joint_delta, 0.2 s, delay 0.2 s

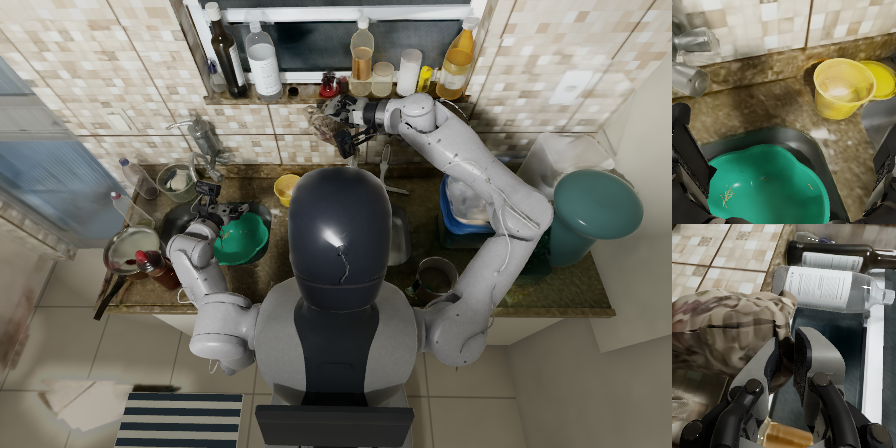R joints 40 -56 -15 -80 -72 -23 -23, 549 26 469, 39 88 -25, 10 23 97, 11. L joints 84 -86 -123 -126 50 -33 -62, 453 339 202, 92 -28 -27, -28 -96 3, 121. Camera -178 -21 1135, 49 3 -87, 2 -100 -2

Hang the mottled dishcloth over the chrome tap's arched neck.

R497553461514325624346489
